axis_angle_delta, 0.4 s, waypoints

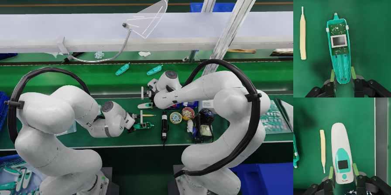R 467 -79 62, -2 26 -97, 100 8 0, 40. L 324 50 23, 3 -34 -94, -100 -9 0, 32. Camera -97 -8 1145, 50 -3 -87, -3 -100 1

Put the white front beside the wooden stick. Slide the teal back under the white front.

right position: 0.0 -0.1 0.0; rotation: -0.14 -0.08 0.99 0.5; gripper: 0.0
left position: 0.0 -0.2 -0.6; rotation: -0.49 -0.41 -0.77 0.1; gripper: 0.0
